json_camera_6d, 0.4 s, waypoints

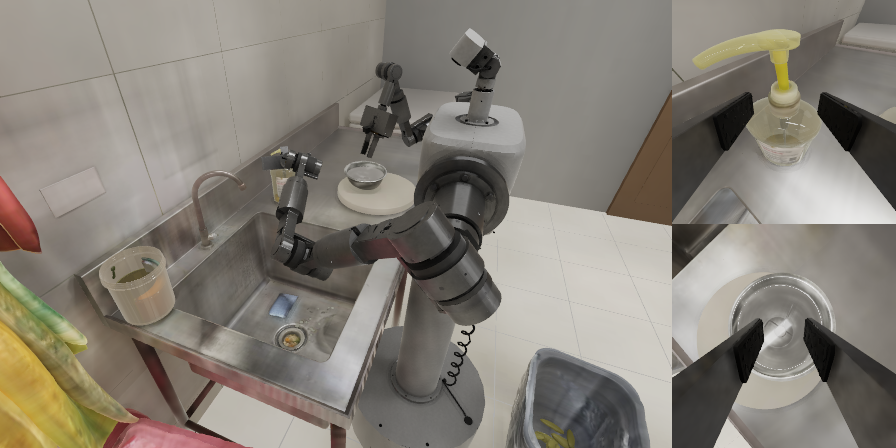R 126 -291 1372, -30 89 34, -48 -45 75, 38. L -197 -231 1283, -20 -14 97, 98 -12 18, 65. Camera 1052, 0 -83 -56
{"right": {"position": [0.126, -0.291, 1.372], "rotation": [-0.825, -0.063, -0.561, -0.477, -0.453, 0.753], "gripper": 0.038}, "left": {"position": [-0.197, -0.231, 1.283], "rotation": [-0.091, -0.983, -0.160, 0.976, -0.120, 0.184], "gripper": 0.065}}

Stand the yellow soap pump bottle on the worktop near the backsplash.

{"right": {"position": [0.127, -0.291, 1.371], "rotation": [-0.824, -0.057, -0.564, -0.482, -0.453, 0.750], "gripper": 0.038}, "left": {"position": [-0.185, -0.208, 1.224], "rotation": [-0.093, -0.984, -0.153, 0.978, -0.120, 0.174], "gripper": 0.064}}
